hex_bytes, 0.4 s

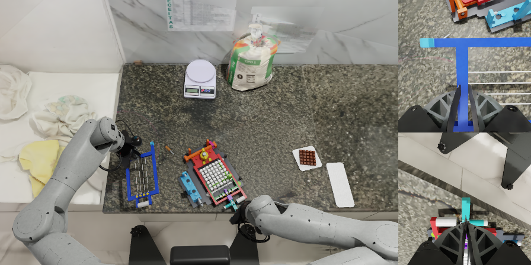R 178 1161 282, -16 94 29, -87 1 -50, 2. L -218 1102 480, 34 94 9, 16 4 -99, 14. Camera 1236, 2 88 47, 100 -2 0

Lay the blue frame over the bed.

800800800800800800FCB9B4938818864A8655EFFF
